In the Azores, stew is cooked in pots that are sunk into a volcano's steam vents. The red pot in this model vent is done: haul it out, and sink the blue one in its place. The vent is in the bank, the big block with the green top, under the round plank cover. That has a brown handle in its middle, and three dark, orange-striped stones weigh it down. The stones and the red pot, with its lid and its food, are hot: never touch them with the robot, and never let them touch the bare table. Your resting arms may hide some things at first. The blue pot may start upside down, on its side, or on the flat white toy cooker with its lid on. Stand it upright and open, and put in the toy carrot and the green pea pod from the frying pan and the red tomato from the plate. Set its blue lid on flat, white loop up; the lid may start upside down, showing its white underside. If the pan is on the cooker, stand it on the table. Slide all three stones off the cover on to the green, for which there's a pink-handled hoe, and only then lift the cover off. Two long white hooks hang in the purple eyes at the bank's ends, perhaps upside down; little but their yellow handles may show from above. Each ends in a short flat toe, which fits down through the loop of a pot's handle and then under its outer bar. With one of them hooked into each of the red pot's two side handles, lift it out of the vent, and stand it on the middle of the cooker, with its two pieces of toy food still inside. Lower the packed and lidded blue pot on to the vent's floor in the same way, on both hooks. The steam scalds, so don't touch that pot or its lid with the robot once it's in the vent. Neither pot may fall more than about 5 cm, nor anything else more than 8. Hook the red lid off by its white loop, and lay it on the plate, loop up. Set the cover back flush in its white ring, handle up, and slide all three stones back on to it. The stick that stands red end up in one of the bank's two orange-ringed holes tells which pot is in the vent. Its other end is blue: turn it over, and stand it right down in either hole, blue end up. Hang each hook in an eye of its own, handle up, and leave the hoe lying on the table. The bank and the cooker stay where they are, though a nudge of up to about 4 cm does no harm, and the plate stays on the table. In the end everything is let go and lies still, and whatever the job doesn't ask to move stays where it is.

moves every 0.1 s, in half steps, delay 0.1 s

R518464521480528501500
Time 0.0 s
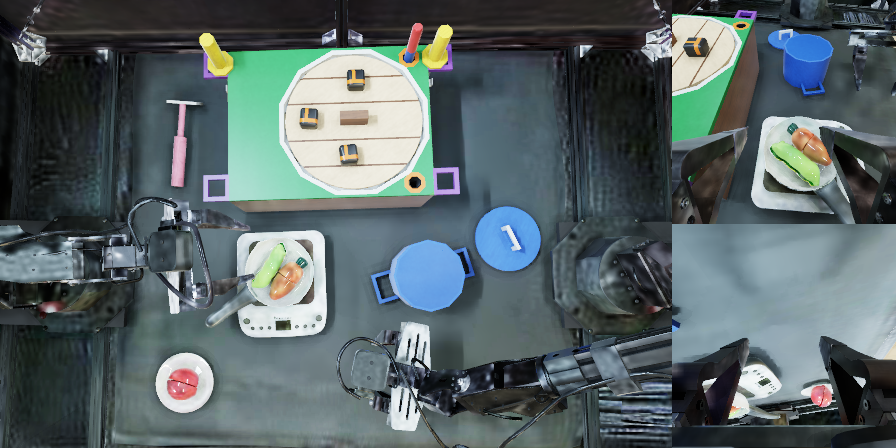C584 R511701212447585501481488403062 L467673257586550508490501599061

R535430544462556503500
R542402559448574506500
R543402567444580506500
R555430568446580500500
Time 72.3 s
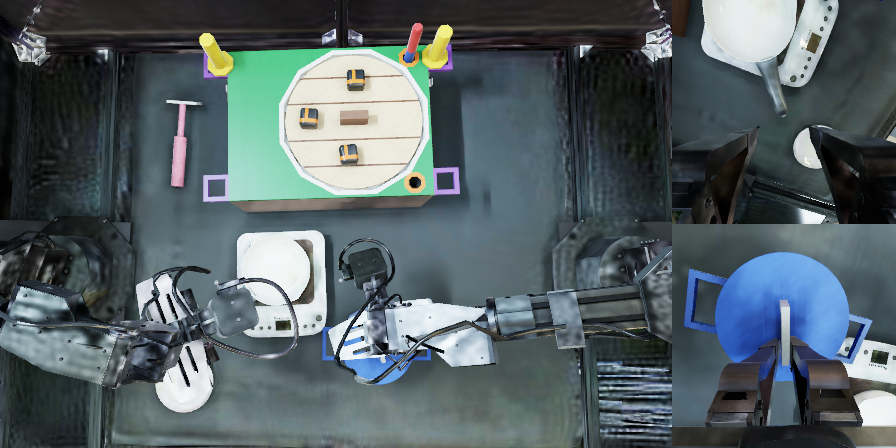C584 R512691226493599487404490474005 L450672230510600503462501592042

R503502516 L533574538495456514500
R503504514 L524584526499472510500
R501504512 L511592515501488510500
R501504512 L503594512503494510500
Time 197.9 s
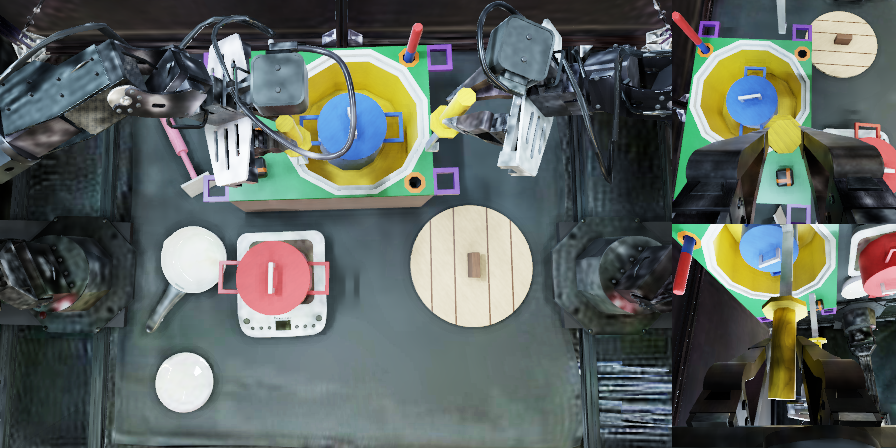C584 R532633295430569518476500403020 L485641289556583505494499600018

R528532450499496492490 L484466369504500504490
R512556477 L484468369504500506490
R504550498 L487470371502500506490
R500530500 L487468375
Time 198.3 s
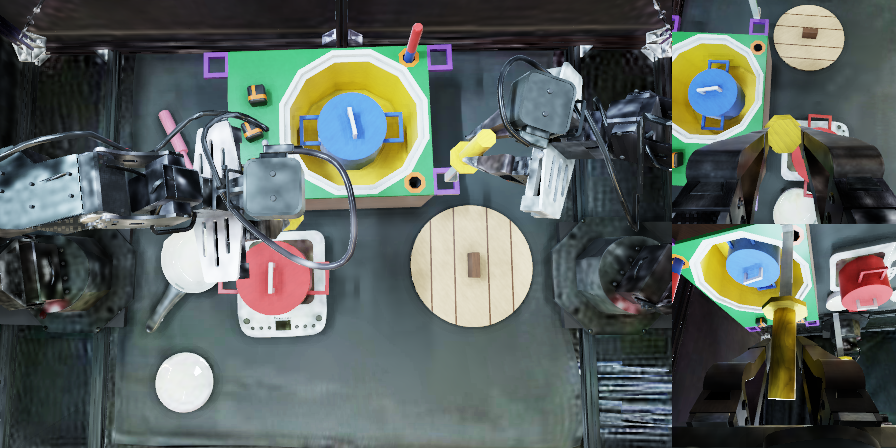C584 R537637286432572516478501403020 L483637264552585505494498600018

R500514500 L492494412504498500490
R500512500 L496522446
R500510502 L497548484
R500510502 L500556502
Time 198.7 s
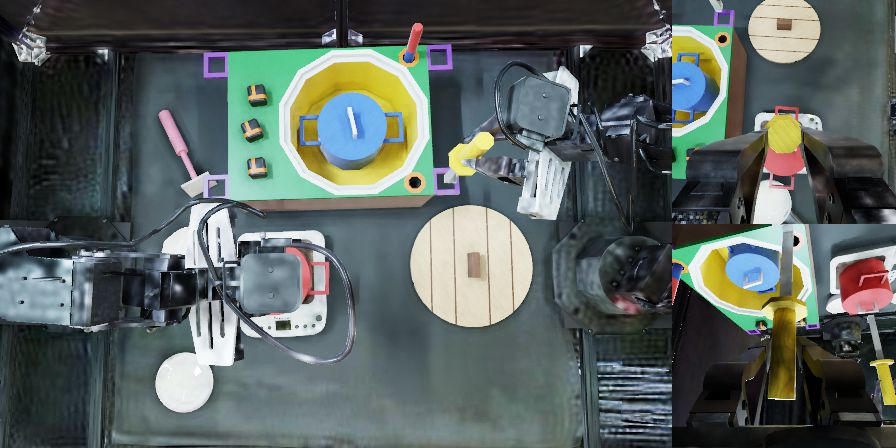C584 R537638286432572516477501403020 L482639248551586505494498600018

R500510502 L500546506
R500510500 L500534506
R500510500 L500524506
R500510500 L500518506
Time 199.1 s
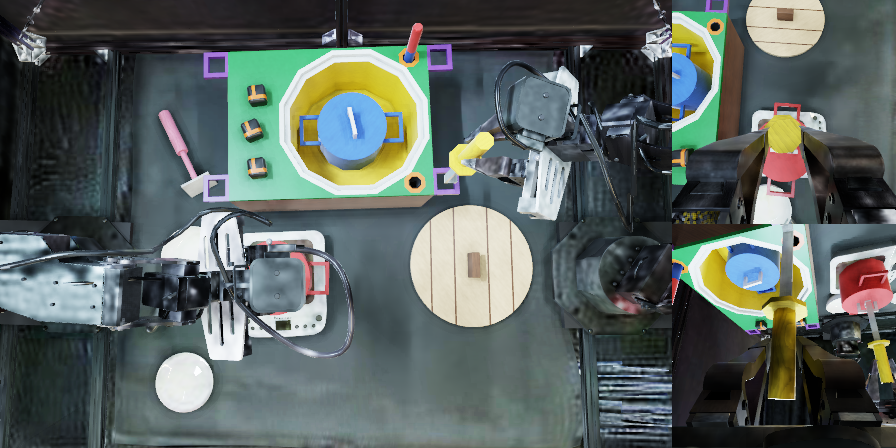C584 R537638286432572516477501403020 L482647248550586506494497600018

R500512502 L500508506
R500512502 L500498506
R498508502 L500496506
R498508502 L500494506
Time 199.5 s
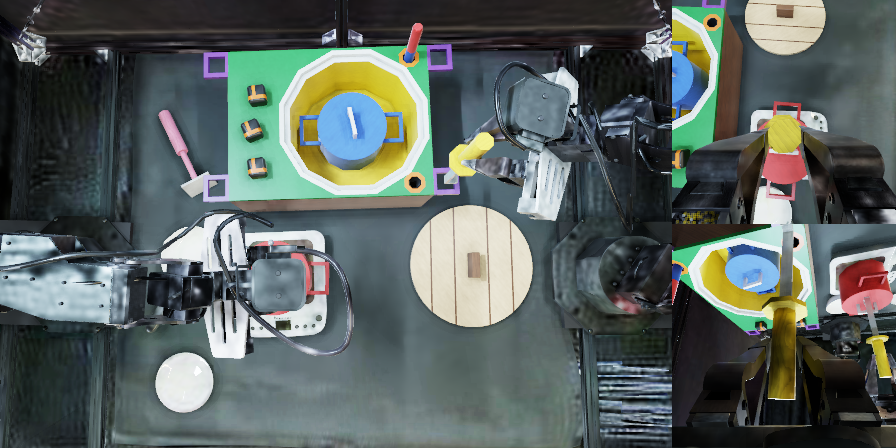C584 R537638286432572516477501403020 L481650248551586506494497600018

R498508502 L502494504
R498508502 L500496504
R498508502 L500496504
R498508502 L500496504
R498508502 L502494504
R498508502 L502494504
R498508502 L500496504
R498506502 L500496504
R498506502 L502494504
R498506502 L502494504
R498506502 L500496504
R498506502 L500496504
R500504502 L502494504
R500504500 L502494504
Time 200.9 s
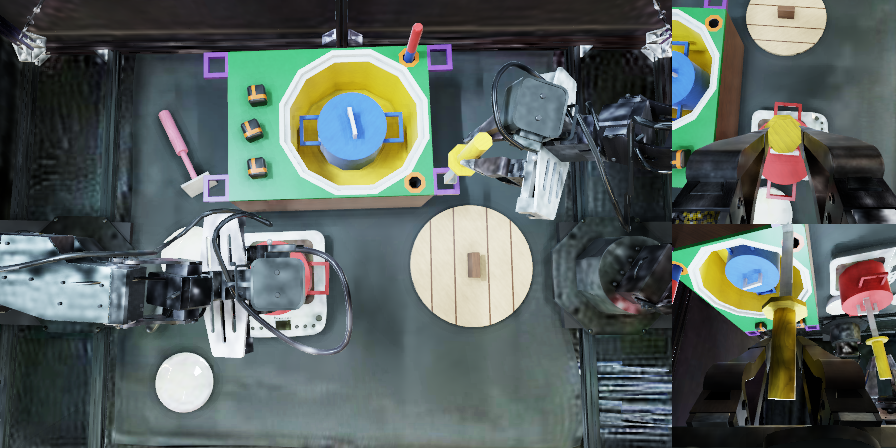C584 R537639286433572516478501403020 L481650248551586506494497600018

L500496504
L502494504
L502494504
L500496504
L500496504
L502494504
L502494504
L494494500
L486492497
L479492493
L477494492
L478496496
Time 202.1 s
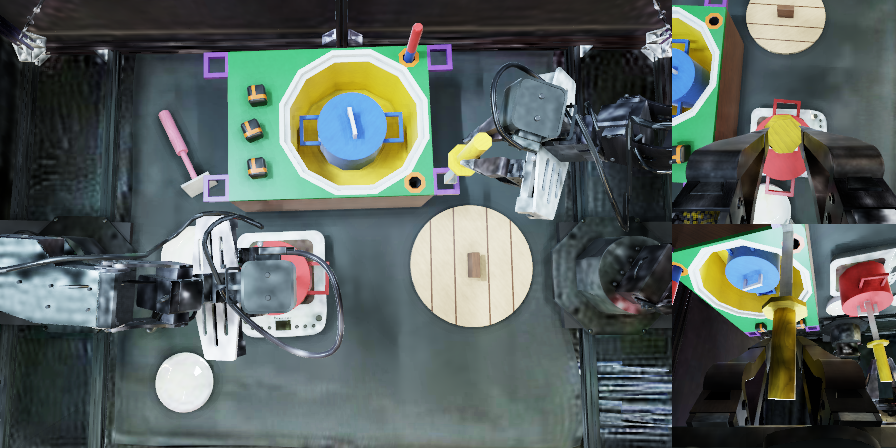C584 R537639286433572516478501403020 L479649247551586506493497600018

L478498498
L478498502
L478498504
L486494503
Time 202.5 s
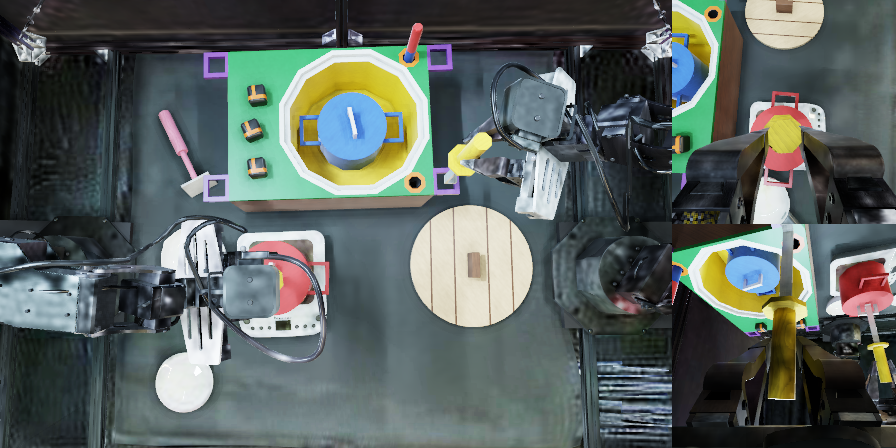C584 R537639286433572516478501403020 L475649247552585506493497600018

L494492502
L498488502
L502480502
L506470502
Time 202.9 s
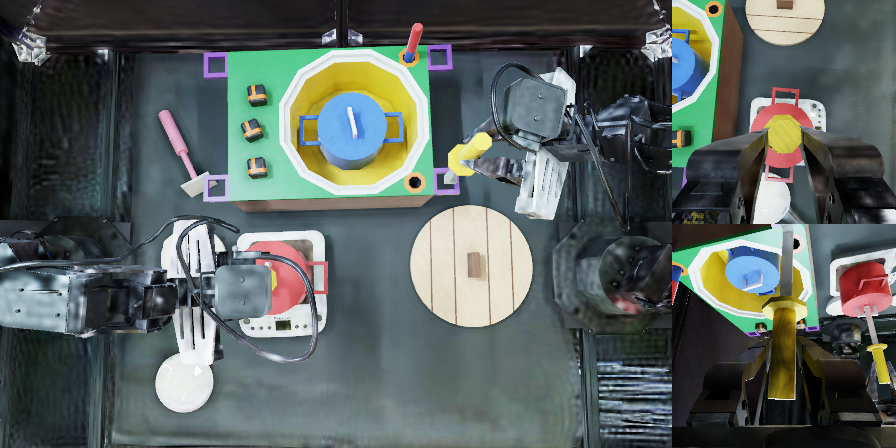C584 R537639286433572516478501403020 L474649247551586506493497600018

L510464501
L510464501
L512466501
L510464501
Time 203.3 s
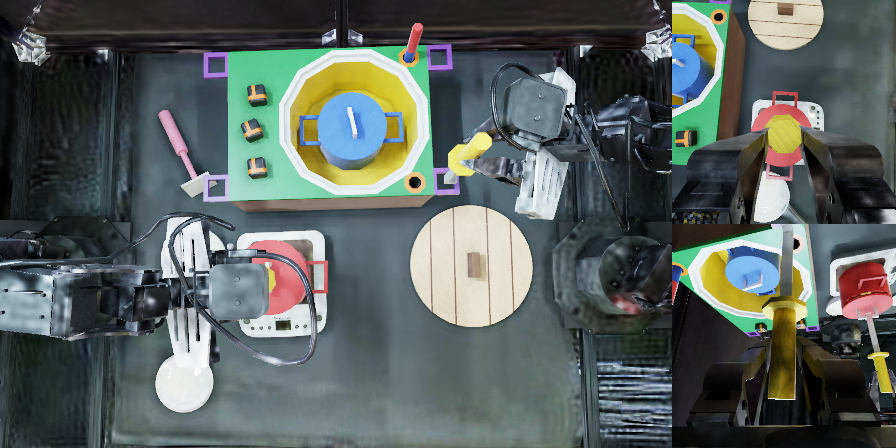C584 R537639286433572516478501403020 L474644247551586506493497600018

L508462501
L508472503
L508484503
L506492504
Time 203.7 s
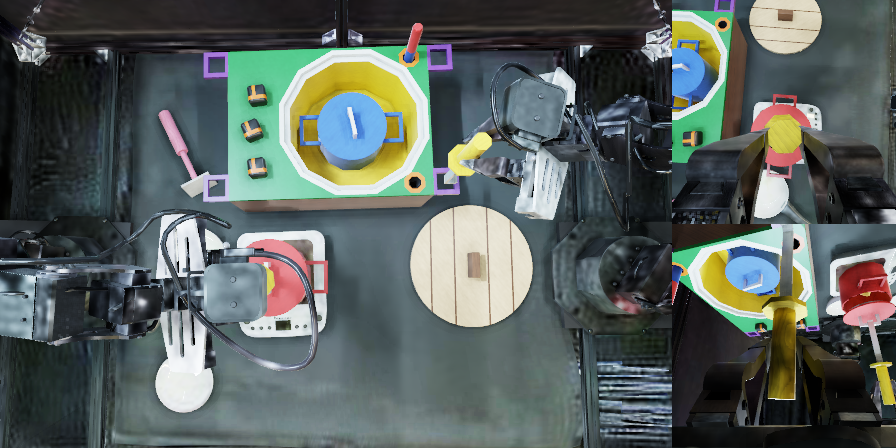C584 R537639286433572516478501403020 L474639247551586506492497600018

L506494504
L506494504
L506494504
L506494504
L506494504
L506494504
L506496504
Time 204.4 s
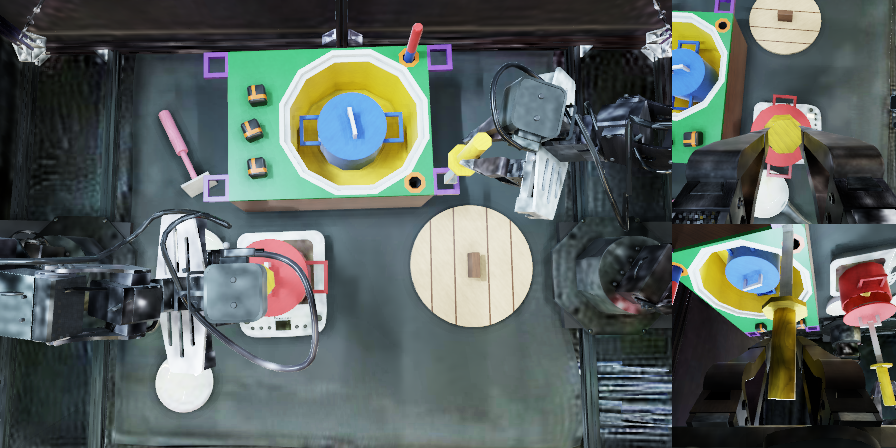C584 R537639286433572516478501403020 L475639247551586506493497600018

L506498504
L506498504
L504496504
L504498504
L504496504
L504496504
L504496504
L504496504
L504496504
L504498504
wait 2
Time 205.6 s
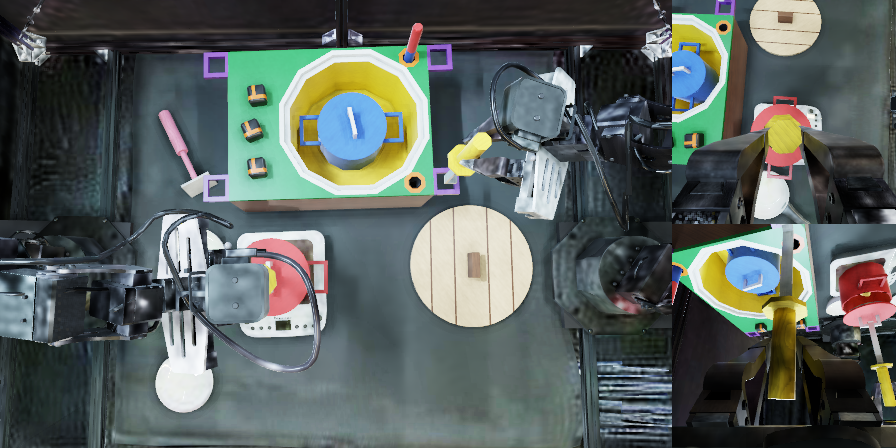C584 R537639286433572516478501403020 L475638247552585507493497600018

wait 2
L494478494500508500490
L487456489500514500490
L474456474498528500490
L465464464498538500490
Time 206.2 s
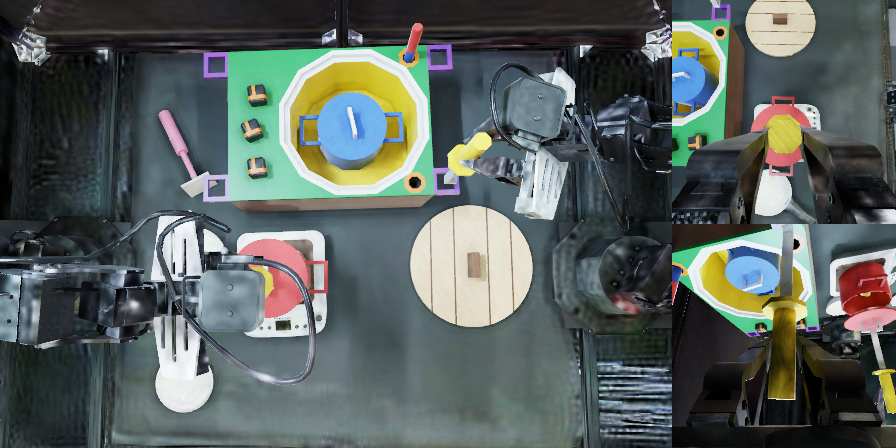C584 R537639286433572516478501403020 L474635245551586504500496600018

L457470459496544498490
L455470459496546498490
L453472457496546498490
L455472457496546498490
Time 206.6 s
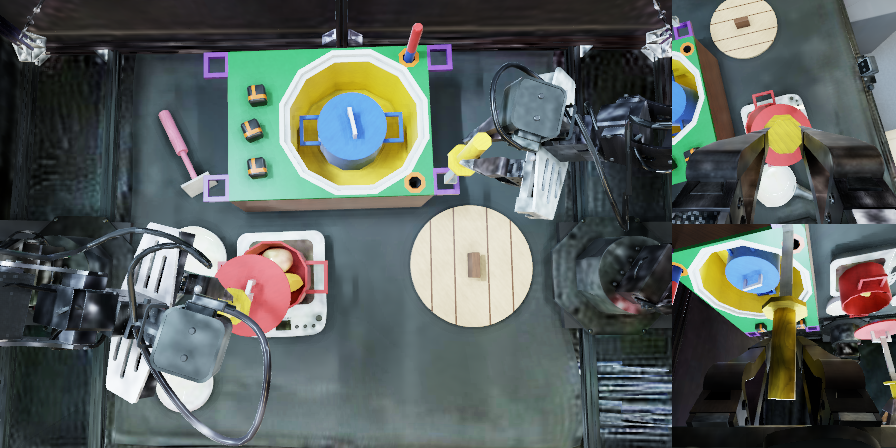C584 R537639286433572516478501403020 L468631239550586491524496597018

L453474457496546498490
L453476457496546500490
L453480455496546500490
L455484455496546500490
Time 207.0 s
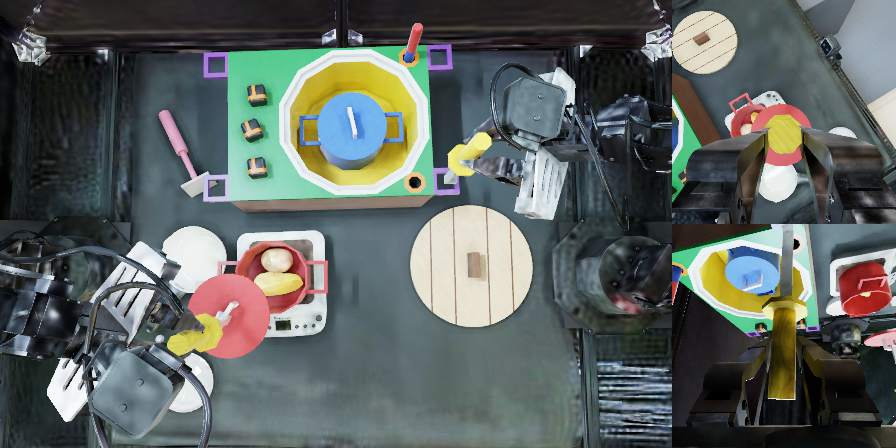C584 R537639286433572516478501403020 L460627231544586475555497584018

L453488453496548500490
L452492451496548500490
L452496449494548500490
L450500447494550502490
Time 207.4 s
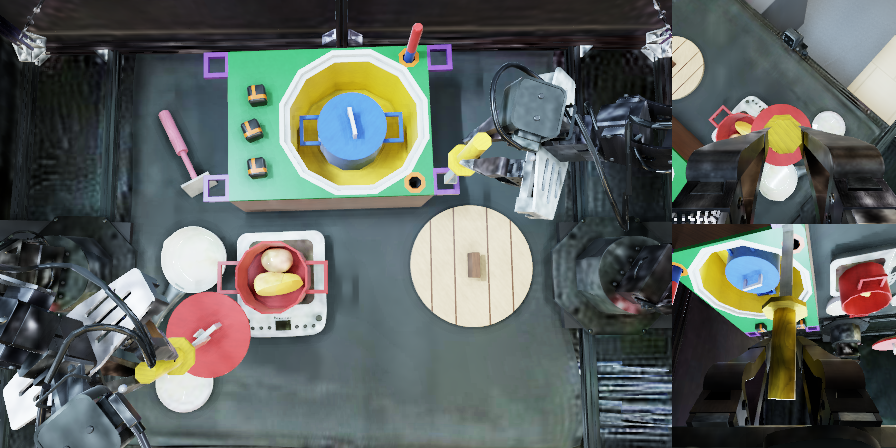C584 R537639286433572516478501403020 L453625225535586463576497565018

L450508449496550502490
L448516450496550504490
L448528450496550504490
L446536448496550506490
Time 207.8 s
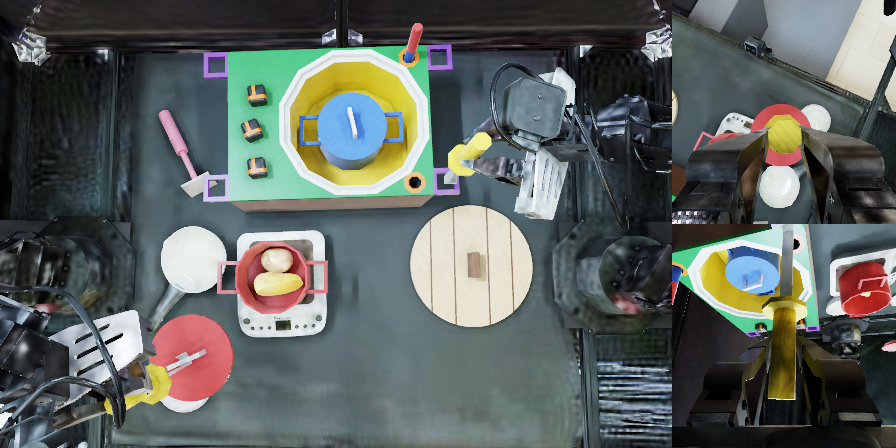C584 R537639286433572516478501403020 L446626218523586454592497539018

L446546448496550506490
L446552450498552506490
L446564452498550506490
L446572452496550506490
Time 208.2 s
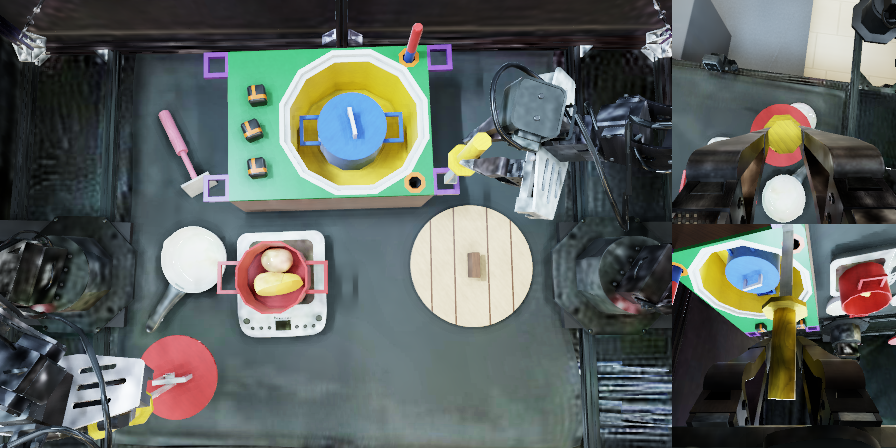C584 R537639286433572516478501403020 L438633211507586450600498510018

L451580455496544506490
L455582459496540506490
L466582470498526506490
L474578478498516506490
